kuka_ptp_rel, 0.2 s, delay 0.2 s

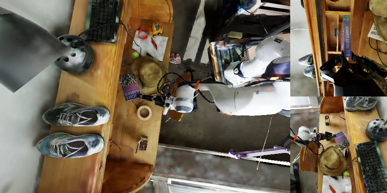R joints 45 40 -30 -111 -132 124 80, 755 96 197, 95 -32 0, 0 0 -100, 27. Camera 718 148 944, -1 -6 -100, -99 12 0

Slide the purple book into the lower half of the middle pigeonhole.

PTP_REL {A1 -2.82, A2 3.07, A3 0.11, A4 5.69, A5 -0.49, A6 2.73, A7 -0.35}
GRIP(0.0)
